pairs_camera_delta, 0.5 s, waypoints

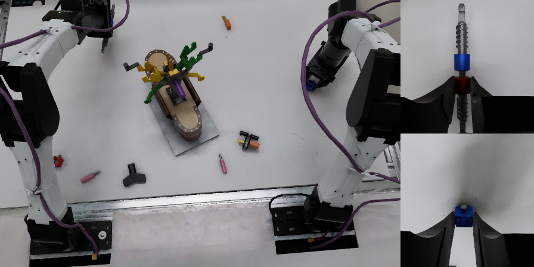R 329 -149 885, 9 23 97, 78 58 -22, 24. L -282 -317 908, 7 -43 90, 100 8 -4, 21. Camera 804, -1 -33 -94

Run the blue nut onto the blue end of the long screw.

R: position x=+0 y=-17 z=-35 rotation rx=+1.1 ry=+0.4 rz=-0.2 grip=-24 | L: position x=+0 y=+0 z=+0 rotation rx=-0.1 ry=+0.0 rz=+0.0 grip=-21
